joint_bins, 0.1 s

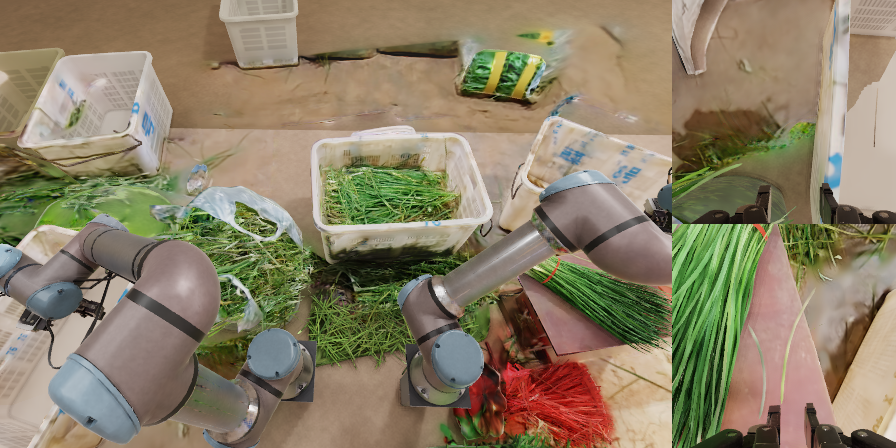R joints 22 -47 64 -107 -90 27, 405 -872 492, 0 0 -100, 100 -9 0, 20. L joints 154 -83 110 -117 -90 75, 99 721 540, 0 0 -100, 17 98 0, 39. Camera -174 49 1438, 54 3 -84, 3 -100 -1

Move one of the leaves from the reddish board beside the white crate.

129 130 134 121 128 133 57 128 128 128 128 128 128 115
